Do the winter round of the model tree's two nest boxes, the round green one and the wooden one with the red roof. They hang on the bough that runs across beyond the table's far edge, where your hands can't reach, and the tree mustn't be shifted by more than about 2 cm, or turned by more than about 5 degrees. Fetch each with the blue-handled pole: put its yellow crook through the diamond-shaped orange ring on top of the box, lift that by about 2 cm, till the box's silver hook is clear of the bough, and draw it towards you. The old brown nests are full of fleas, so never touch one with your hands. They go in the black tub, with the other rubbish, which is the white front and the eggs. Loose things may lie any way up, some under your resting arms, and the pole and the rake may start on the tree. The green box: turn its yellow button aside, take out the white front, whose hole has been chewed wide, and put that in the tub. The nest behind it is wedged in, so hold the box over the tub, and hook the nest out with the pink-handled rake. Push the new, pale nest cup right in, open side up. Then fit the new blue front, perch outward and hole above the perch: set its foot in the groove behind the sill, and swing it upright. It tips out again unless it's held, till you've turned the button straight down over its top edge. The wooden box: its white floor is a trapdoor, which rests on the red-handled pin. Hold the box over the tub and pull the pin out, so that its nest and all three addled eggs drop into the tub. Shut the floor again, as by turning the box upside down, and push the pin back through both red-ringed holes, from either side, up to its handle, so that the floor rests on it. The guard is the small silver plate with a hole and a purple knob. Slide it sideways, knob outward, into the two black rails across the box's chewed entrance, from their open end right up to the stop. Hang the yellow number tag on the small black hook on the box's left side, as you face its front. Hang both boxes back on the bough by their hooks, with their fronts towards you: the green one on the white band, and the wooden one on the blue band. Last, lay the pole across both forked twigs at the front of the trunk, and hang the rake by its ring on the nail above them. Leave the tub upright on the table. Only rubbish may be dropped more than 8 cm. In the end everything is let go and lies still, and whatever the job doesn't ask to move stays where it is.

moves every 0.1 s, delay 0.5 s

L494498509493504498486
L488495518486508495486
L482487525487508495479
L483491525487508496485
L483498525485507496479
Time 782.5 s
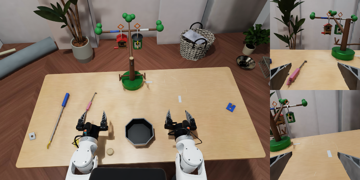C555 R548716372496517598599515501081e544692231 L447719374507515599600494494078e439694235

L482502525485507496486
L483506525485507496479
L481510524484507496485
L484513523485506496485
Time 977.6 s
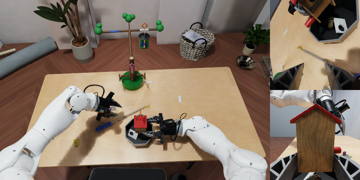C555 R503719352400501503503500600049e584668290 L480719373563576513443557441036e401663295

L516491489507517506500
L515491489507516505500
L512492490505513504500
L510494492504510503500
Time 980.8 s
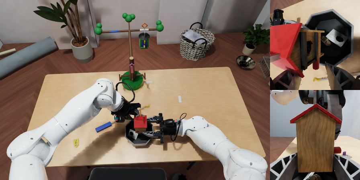C555 R503719352400501503503500600049e584668290 L499718362551586499414551501036e411661304

L500503498500500500464
L499503498500500500479
L500502498500500500488
L500502498499500500488
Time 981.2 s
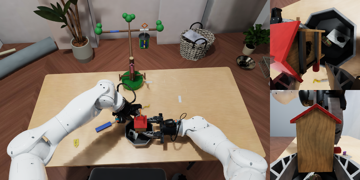C555 R503719352400501503503500600049e584668290 L499719363550586500414550501036e411661305

L500502498499500500488
L500502498
L500502498
hold
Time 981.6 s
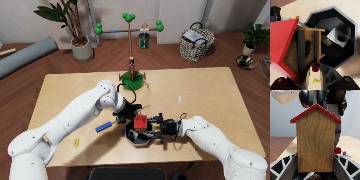C555 R503719352400501503503500600049e584668290 L499720363550586500414550501013e411661305

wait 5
L500501503
L500501508
L500500516
L499500522
R498499496 L498500525
R497500494 L496500524
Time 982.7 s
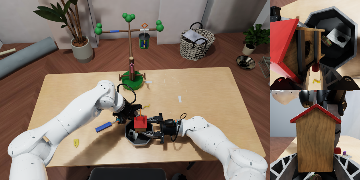C555 R503719352400501504504500600049e584668290 L500720363551586499414551502013e413661305

R497500492501497500490 L495499521e506488510
R496501491500496500490 L494499515e501487508
R495501490500496500490 L493499515502498502490
R495501490500496500490 L493499515
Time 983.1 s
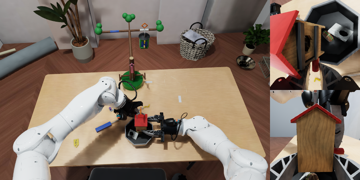C555 R504719354400501506506500600050e584668290 L501720368551586498414551502013e416660308

R497502491500497500490 L495499515
R497502492 L495499514
R500503495 L498498511e503490507
R500502497 L498498511e503488507
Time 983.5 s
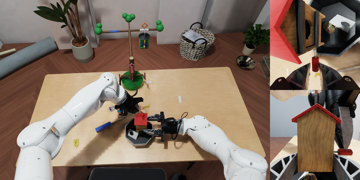C555 R504718354400501506506500600049e584668290 L501720373551586498414551502013e419657311

R500502498 L498497509
R501502499 L499498505
L500498503
L500498502
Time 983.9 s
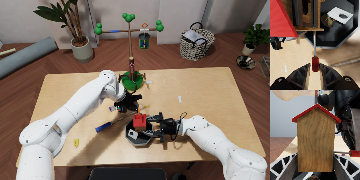C555 R503718352400500504504500600049e584668290 L500721376551586499414551502013e421656312

L500498502
L500498502
L500498502
L500498502
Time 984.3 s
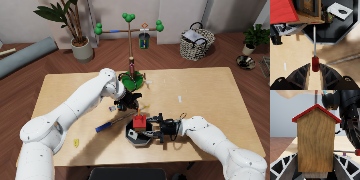C555 R502718352400501503503500600049e584668290 L500721378550586500414550502013e421653313

hold
hold
hold
hold
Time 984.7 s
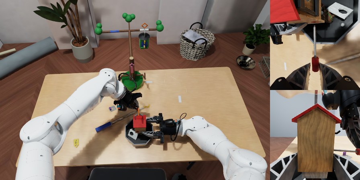C555 R503719352400501503503500600049e584668290 L500720378550586500414550502013e421653313

hold
hold
R500490500 L490490500
R500480501 L480480499
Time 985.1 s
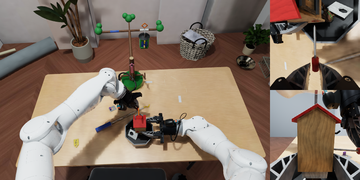C555 R503719352400501503503500600049e585667289 L500720379550586500414550502013e420652313

R499473501 L473475502
R498472501 L475475501
R499482501 L485485501
R499492502 L495495501e495493500
R499497502 Le498495501
R499497502 L497501500
R499497502 L498501500
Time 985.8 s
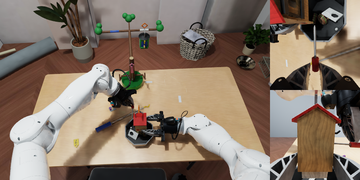C555 R503710351400501503503501600049e589664288 L490711379550586500414550501013e415649313

R499497502
R499498501
hold
hold
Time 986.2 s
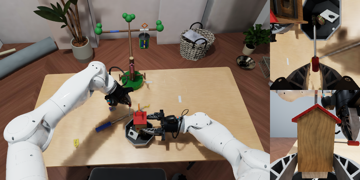C555 R503709351400501503503500600049e590663288 L490710379550586500414550502013e413647312

hold
hold
R500501503506504496490 L498494497508501500490
R500502507512507492490 L496489493516502500490
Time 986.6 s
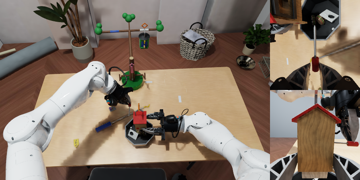C555 R503709352400502505505498600049e592662287 L489710379550587502413550503013e409647310

R501502505513507491490 L497486488518503499490
R500502504513508491490 L498486487517503499490
R500502503513508490490 L497486488517504500490
R500503502513507490490 L498486488518505500490
R500503503513506491490 L498487488517505501490
R501503503513506490490 L497488488517505502490e481494481
R501503504513505490490 L497487489517506502490
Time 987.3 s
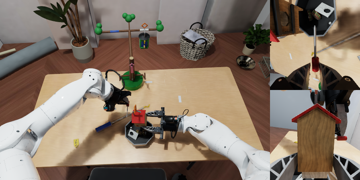C555 R503710356402513517514480597049e596659284 L487705377551584521414548516013e401648304

R501502504513504490490 L497489488516507502490
R502503505513504489490 L497489489516508502490
R502502505513503489490 L496490489516508503490
R502502505513502489490 L496490489515508502490
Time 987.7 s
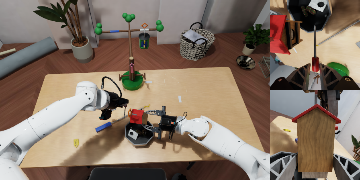C555 R504711359408523531519458589049e600656281 L485699373552576540415540534013e392648295

R502502505513501489490 L497491488515509501490
R500500505514500490490 L496491490515509502490
R499499504514498490490e500503498 L496491490514509502490
R497498503514496490490 L496490490515510501490
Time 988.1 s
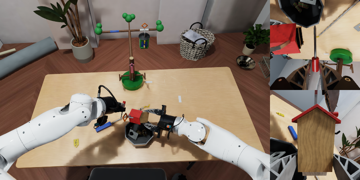C555 R505712363416532543515436575049e602654279 L483693369555564553419525554013e384645287

R496496504514495491490 L496491490515510500490
R494495503515494493490 L495492490514510499490
R493495503515493493490 L495492491513510499490
R492497501514492494490 L494492492513510499490
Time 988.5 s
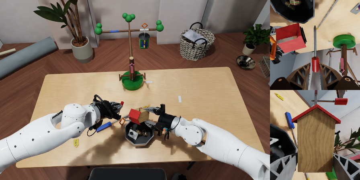C555 R506712365420535549504422562049e602654279 L482688366561553558427511567013e380642280

R491495501514491495490 L495492493514510498490
R490495499514490497490 L494493493514510497490
R490493499514489498490 L494493493513510496490
R490494499513488498490 L493493494513509496490
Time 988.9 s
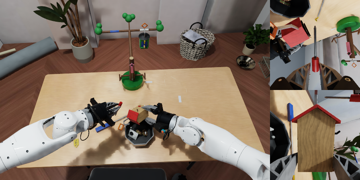C555 R504709367421534550488410542049e602654280 L481683362572539558438495579013e377639274

R489493500513488499490 L493493494513509495490
R490493500513489501490 L494493493513509494490
R490494499513489501490 L495492493513509494490
R491495499513489502490 L496492493513508493490
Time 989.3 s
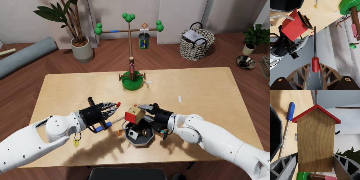C555 R500706367415528545478404519049e600655282 L479678359582522552451480585013e375638271

R491493499513488503490 L495492494513508492490
R493494499513488503490 L496493493512509492490
R493493500513489504490e483509512 L496492494513509492490e508519508
R493494500513489505490e481509513 L498496498507504495490e505515503
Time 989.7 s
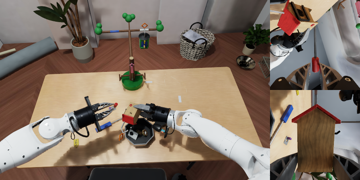C555 R495702366408520534477403495049e597656287 L477673355591504542461466586013e376639271

R493492501513489506490 L498500503
R494494502511490505490 L508501501
R495496502509492503490 L515500501
R496498501508494502490 L517499499
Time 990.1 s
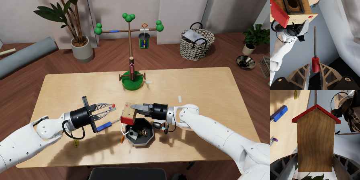C555 R491698365402509519485405471049e591657292 L476669351595485528468454583013e378643273

R498500501504497501490 L509499500
R499502501 L508499500
R500502500 L508499501
L509499500
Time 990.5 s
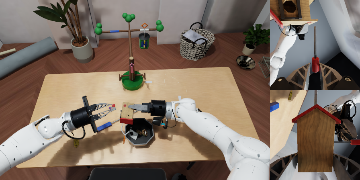C555 R488694365400499505498411454049e584659297 L478669352594483528467454582013e379646274

R500502499 L509499501e504510500
R500502499 L509499500e504510499
L508499500
L506500501
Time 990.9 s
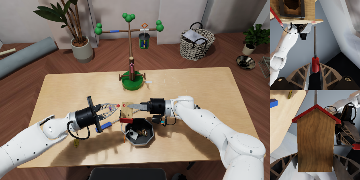C555 R488693365400498502500413451049e582659299 L481669352594483528467454582013e380648275

L503499500
hold
hold
hold
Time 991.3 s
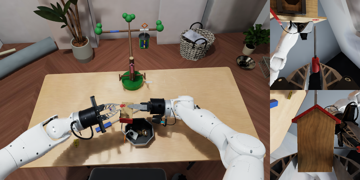C555 R488694365400498502500413451049e582659299 L485669352594483528467454582013e381650275

hold
L500501502501503500490
L500502504501505500490
L499502507501505500490
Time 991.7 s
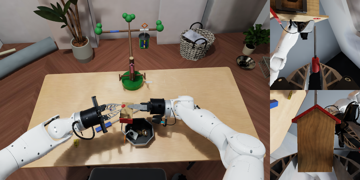C555 R488694365400498502500413451049e582659299 L485669352594483528467454582013e381651276

L500502505501505500490
L500503505501503499490
L500504504
L500505504
L500504503e504510499
L500505504e505511498
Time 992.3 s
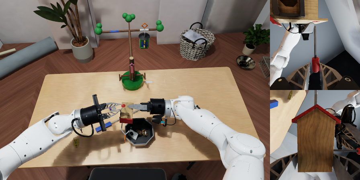C555 R488694365400498502500413451049e582659299 L485670353596483520474453584013e383652279

L500506504
L500505504
L500505504
L500506504
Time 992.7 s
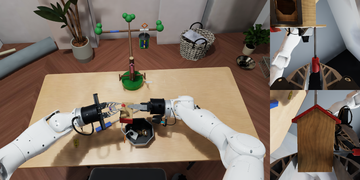C555 R488694365400498502500413451049e582659299 L485672354597482519475452584013e385654280

L500505504
L500505504e505510499
L500506504e506511498
L499505505
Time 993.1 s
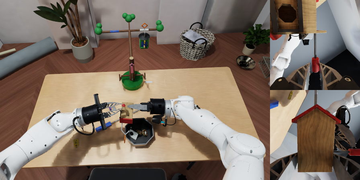C555 R488694365400499502500413451049e582659299 L485674355596482519474452584013e386657280

L500505504
L500505504
L500505504
L500506504
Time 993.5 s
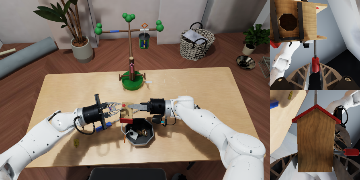C555 R488694365400499502500413451049e582659299 L485677357597482519474452584013e388660281

L500505504e507511498
L500504504e507511497
L500504504
L500505504
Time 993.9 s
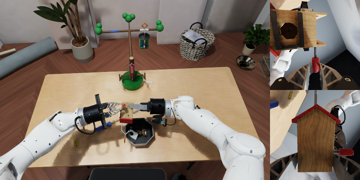C555 R488694365400499502500413451049e582659299 L485679358596482519474452584013e390662281

L500503503
L500503503
L500504504e507509499
L500505504e508511498
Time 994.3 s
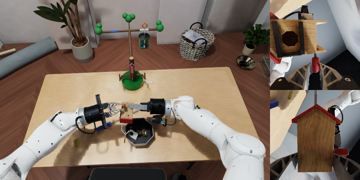C555 R488694365400499502500413451049e582659299 L485681359596482519474453584013e392665281

L500506505
L500500500500500500490
R498498499 L500500500
R498498499
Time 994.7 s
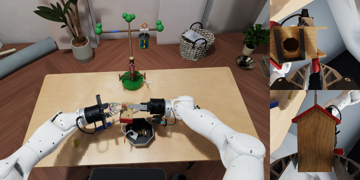C555 R488694365400499503500413451049e582659299 L485683360597482519475452584013e394667281

hold
hold
hold
L500501500
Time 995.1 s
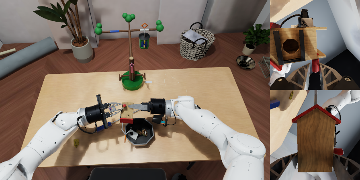C555 R488694365400499503500413451049e582659299 L485683360597482519475452584013e395668281

L499501501
L499502501
L500502501
L500503502e506508497
L500504502e507510497
L500503502
L499502502
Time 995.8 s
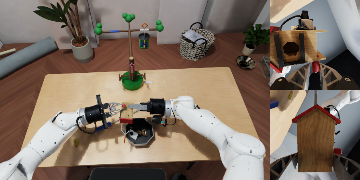C555 R488694365400499502500413451049e582659299 L485684360597482519475452584013e395669281

L499502501
L499502501
L499502501
L499502501
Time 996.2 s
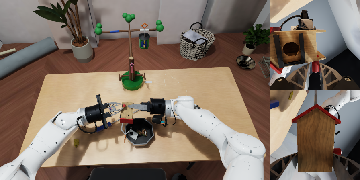C555 R488694366400499503500413451049e582659299 L485684361597481518475452584013e397671281

L499502501
L499502501
L499502501499499500514
L499502501499499500505
L496502499500500500515
R502502502 L492501498500500500510
R503502502 L481503497500500500507
R502502502 L473504494e495502488
R516505501495502500490 L475506500496496504500e492501484
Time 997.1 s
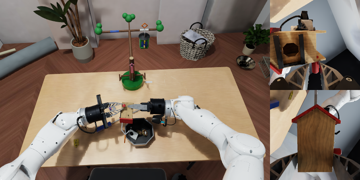C555 R487693365400498502501413451049e581659300 L485684361596481519474452584020e397671280

R530509501489503500490 L481504505493493505500
R530510500489503500490 L487501502495495504500
R521511499487503501490 L489503504493494507500
R516512498484504501490 L488505507490491510500
